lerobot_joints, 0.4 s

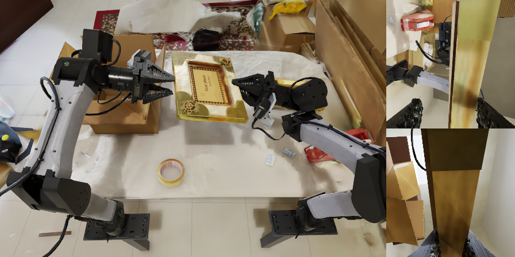R joints 17 78 47 61 -63 -60, 281 -66 375, 13 97 21, 4 -22 97, 19. L joints -9 83 97 -66 72 -45, 258 108 403, 4 -97 -25, 9 -25 96, 46. Camera -162 49 844, 55 0 -84, -2 -100 -1
{"right_j1.pos": 17.4, "right_j2.pos": 78.2, "right_j3.pos": 46.5, "right_j4.pos": 60.6, "right_j5.pos": -62.8, "right_j6.pos": -59.8, "right_grip.pos": 20, "left_j1.pos": -9.1, "left_j2.pos": 82.6, "left_j3.pos": 97.5, "left_j4.pos": -66.0, "left_j5.pos": 71.9, "left_j6.pos": -44.9, "left_grip.pos": 49}

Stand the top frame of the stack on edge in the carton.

{"right_j1.pos": 17.4, "right_j2.pos": 78.2, "right_j3.pos": 46.5, "right_j4.pos": 60.6, "right_j5.pos": -62.8, "right_j6.pos": -59.8, "right_grip.pos": 0, "left_j1.pos": -13.9, "left_j2.pos": 79.1, "left_j3.pos": 92.9, "left_j4.pos": -50.0, "left_j5.pos": 67.1, "left_j6.pos": -57.0, "left_grip.pos": 49}
